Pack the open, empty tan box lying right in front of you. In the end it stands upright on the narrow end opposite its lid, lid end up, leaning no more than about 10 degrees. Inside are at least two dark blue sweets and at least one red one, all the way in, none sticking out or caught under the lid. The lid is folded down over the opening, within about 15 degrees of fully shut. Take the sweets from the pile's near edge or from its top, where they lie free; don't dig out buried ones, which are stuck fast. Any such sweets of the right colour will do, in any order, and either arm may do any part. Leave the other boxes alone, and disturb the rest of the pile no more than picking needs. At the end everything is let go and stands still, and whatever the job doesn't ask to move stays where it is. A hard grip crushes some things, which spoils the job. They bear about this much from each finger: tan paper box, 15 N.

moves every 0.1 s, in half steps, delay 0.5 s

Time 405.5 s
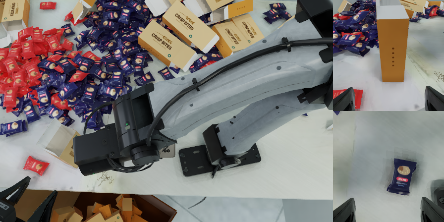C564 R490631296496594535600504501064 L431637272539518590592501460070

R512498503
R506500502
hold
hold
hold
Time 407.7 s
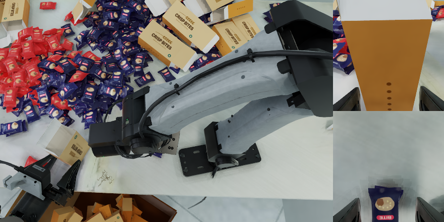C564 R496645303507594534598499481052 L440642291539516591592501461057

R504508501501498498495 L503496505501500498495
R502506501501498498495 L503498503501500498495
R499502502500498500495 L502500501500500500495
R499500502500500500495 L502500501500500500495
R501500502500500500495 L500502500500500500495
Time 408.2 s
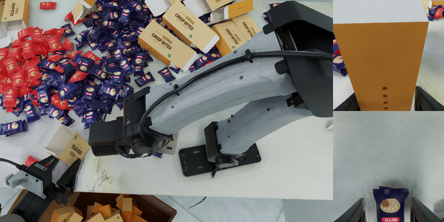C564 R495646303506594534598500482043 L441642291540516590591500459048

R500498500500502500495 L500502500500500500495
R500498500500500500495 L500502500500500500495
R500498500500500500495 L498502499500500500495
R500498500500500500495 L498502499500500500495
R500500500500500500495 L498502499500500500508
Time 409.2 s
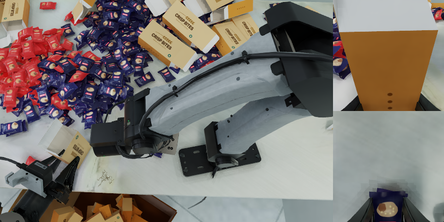C564 R495646303506594534599499483029 L442641291541515590591499459039

R490424508509480506500 L547454510491484473500
R490442514515468504500 L561458514489480464500
R487454517521458506500 L554474516489476464500
R478460519525452508500 L545496518487474470500
R472460520526448511500 L541508519487472472500
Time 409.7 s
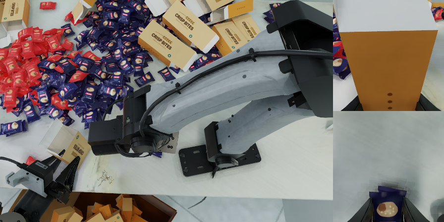C564 R494641303504594534599502484029 L443640291540516590591499459040

R468464521526448513500 L539504518487472472500
R466468520528446513500 L537498518487472472500
R462468519528446513500 L523500514489476479500
R458464520527444515500 L509504513493480486500
R454462519527444517500 L492510508497486495500
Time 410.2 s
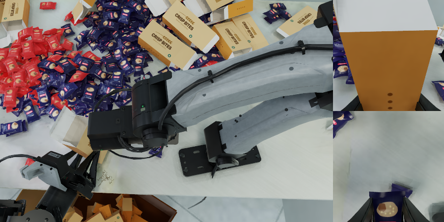C564 R491632306490591541599509506029 L458634293534514593591472470040

R454462519528446518500 L486510507499488502500
R452462518528446518500 L486506505501490502500
R448460515528446520500 L488498505501492502500
R447458513526444521500 L488496505502492501500
R443458506524440521500 L489496503501494502500
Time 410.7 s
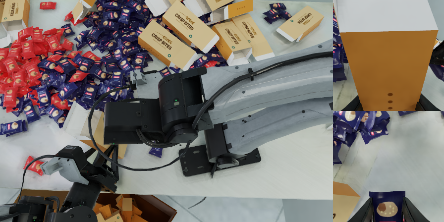C564 R487626309469584545591513539029 L466633295527516595588455482040

R439456503523438523500 L493494504502494501500
R436452500523436523500 L495492503
R436450498523434524500 L498492501
R435444495524432527500 L498496501
R436442492523432529500
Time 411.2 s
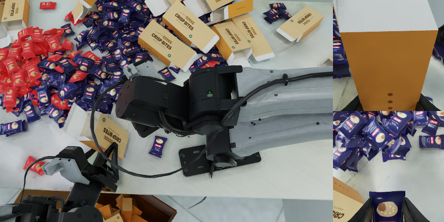C564 R483621314449573546576512564029 L465634295525517595589456485040

R437444488523436529500
R442446485520444528500
R448450484518450525500
R454456488516456525500
R457454491514460524500
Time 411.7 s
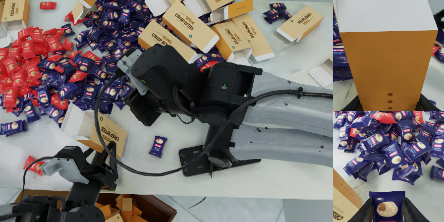C564 R478617318434566536554508584029 L464634296523516596589457486040

R459454491514462524500
R461456492515466522500
R463454492515468522500
R467454493513474522500
R470454494511480521500
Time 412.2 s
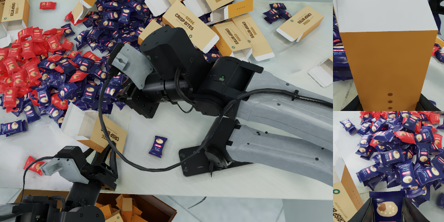C564 R474614318423559524533505594029 L464634296523516596589457486040

R475456493510484519500
R476456496510488519500
R478458498508490519500
R478458498508492519500
R482462499506494516500
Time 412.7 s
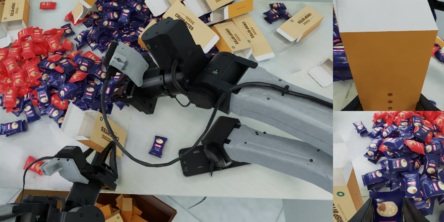C564 R471613317419557516521503598029 L464634296523516596589457486040

R485468500505496512500
R489476501504498507500
R494486500
hold
R502504501
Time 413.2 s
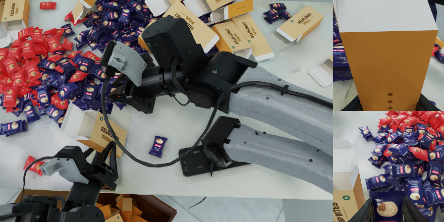C564 R470611317416553514517502599029 L464634296523516596589456486040

R502506501
R502506501
R502506501
R502506501
R502506501
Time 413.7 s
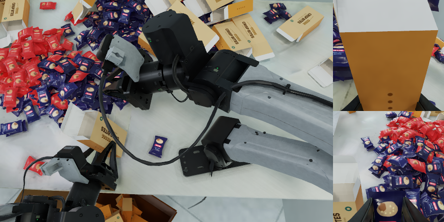C564 R468607317414549514516500599029 L464634296523516596589456486040

R502506501
R502504501
R502504499
R489500480500498500506
R473494460502496501500
R461488442504494501500
R458482448505500503500
R450480460507504506500
R444480469506508508500
R439492488506510510500
R437502504504512509500
R456508519503514511500
R476514521503510511500 L504496499
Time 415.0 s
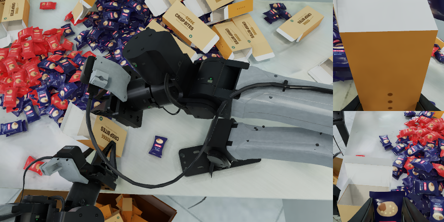C564 R462608304414551505505498600028 L464634296523516596589456486040

R495520517502508509500 L507494496
R507520514500506506500 L507494496
R503508511500504506500 L507494496
R501500511500504508500 L507494496
R500496508500504508500 L505496497
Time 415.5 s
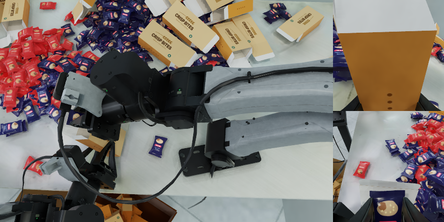C564 R452612301415552508507496600028 L464634296522517596589456487040

R502498507500504506500
R502498507501504504514
R502498507501502504512
R503500505499502504507
R501500504
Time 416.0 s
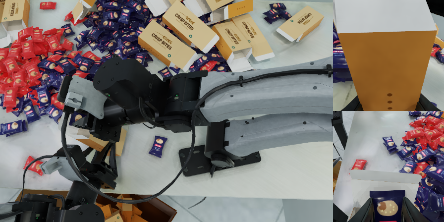C564 R453614302414551509508496600028 L464633296523516596589456487040

hold
hold
R519482499
R538464497
R557458494502494494500
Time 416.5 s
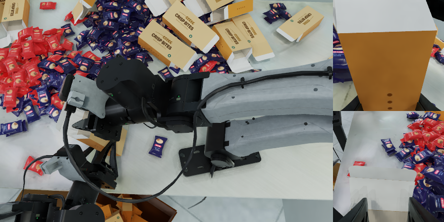C564 R453614303413549510509496600040 L464633296523516596589456487040

R564464492504488486500
R561500489507474475500
R556534484509460465500
R555556479511450459504
R553560470511442459500
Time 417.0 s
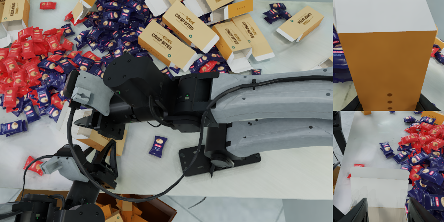C564 R457609303411545511511496599040 L464633296523516596589456487040

R552550466512436462505
R551542464511434466500
R553540462511434468500
R556540461510434470500
R558538461510434470505
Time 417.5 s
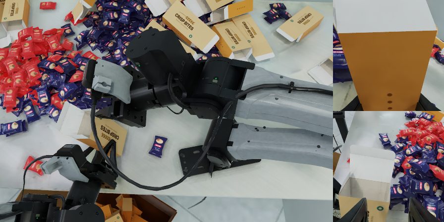C564 R467610306417556504497489599043 L464633296523516596589456487040

R559536466508434469505
R560534468508436469505
R562534469506438469500
R562534467506438469500
R565532472506440469500
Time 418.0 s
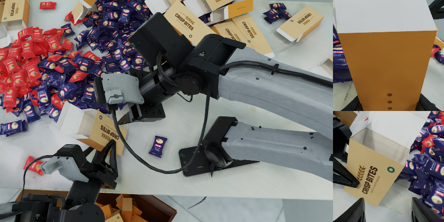C564 R475618306433573487464484592048 L464633296523516596589456487040

R564532475508444469505
R563528479506450469505
R557522480503458472500
R551516480501464473500
R544512481500470477500
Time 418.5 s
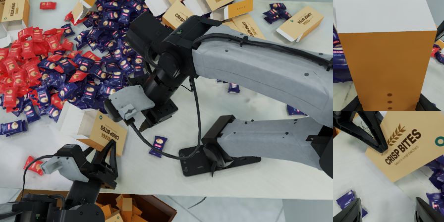C564 R483626304454585473433487573052 L464633296523516596589456487040

R542508480497474479500
R540508480497474479500
R537506477495478480500
R538506475495478480500
R538506475493478478500
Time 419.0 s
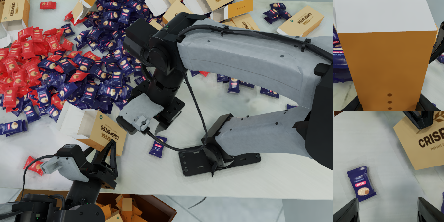C564 R489632305471592472418491557057 L464633296523516596589456487040

R536504474491482479500
R534500474490486481500
R529496475489490485500
R527494474489492487500
R525494474489492487500
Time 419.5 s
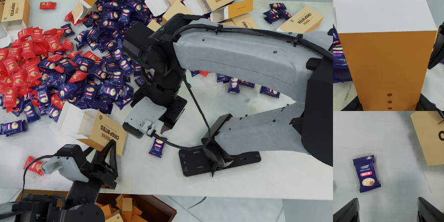C564 R492634305478594474413492548057 L464633296523516596589456487040

R525494474489492487500
R523494475488494489500
R520494480490496489500
R517496484492498492500
R511498488493500494500
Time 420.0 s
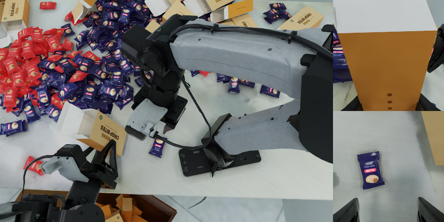C564 R493634305481595474411495545057 L464633296523516596589456487040

R506500493
hold
hold
hold
hold
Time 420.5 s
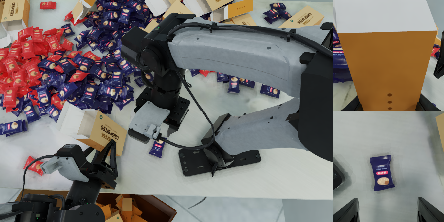C564 R496634303487594470409501542057 L464633296523516596589456487040

R495522488499492502500
R491544477499484502500
R490566468499478502500
R488574468501480502500
R483566477502488507495
R479558486504496507495
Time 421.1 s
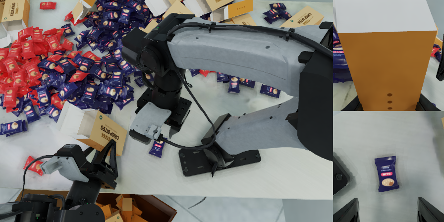C564 R496634302488594469409502542057 L464633296523516596589456487040

R479546493504502507500
R481538495502504507500
R486524498502506507500
R490516499501506504500
R494510498
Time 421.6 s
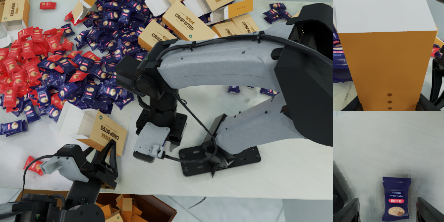C564 R496646295495594466404505529053 L464633296523516596589456487040

R497508497
R499508496499502502495
R501508496499502502495
R501506496498502501492
R499502498499502502492
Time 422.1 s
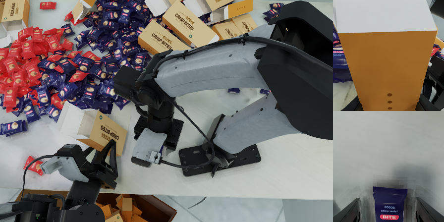C564 R494649295492594468404502529053 L464633296523516596589456487040

R498500499499500502492
R500500500500500500492
R500500500500500500492
R500500500500500500492
R500500500500500500492
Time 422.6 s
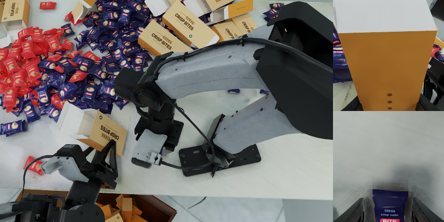C564 R494650295491594468405502530042 L464633296523516596589456487040

R502500501500500500492
R502500501500500500492
R502500501500500500495
R502500501500500500495
R500472500500500500506
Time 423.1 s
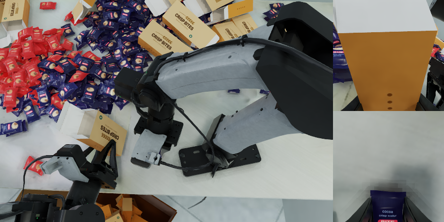C564 R494650295491594468405501531029 L464633296523516596589456487040

R500446500
R494428507497510505500
R487422511494518509500
R486436513487530511500
R484448514482538512500
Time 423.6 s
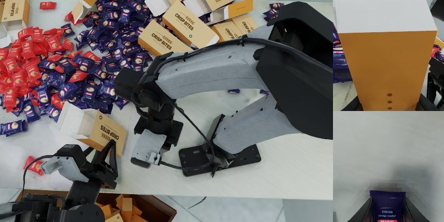C564 R494650294491594468405501531029 L464633296523516596589456487040

R477454517479544515500
R468452519480546520500
R463450521481546524500
R459448522483548527500
R456448528483548527500
